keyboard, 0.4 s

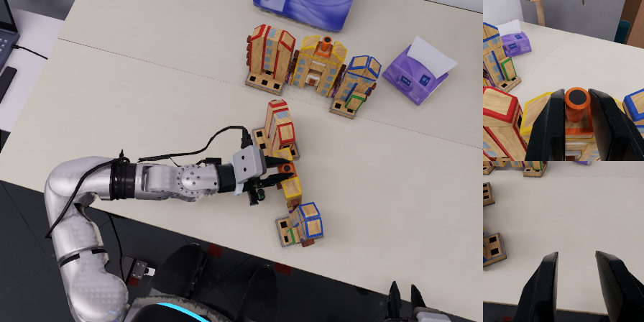R 297 714 -30, 16 43 89, 98 2 -19, 30. L 82 655 182, 95 23 20, 21 -1 -98, 19. Camera 857, 0 96 29, 100 0 0

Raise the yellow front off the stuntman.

L> d13 r1 w3 l1 x3
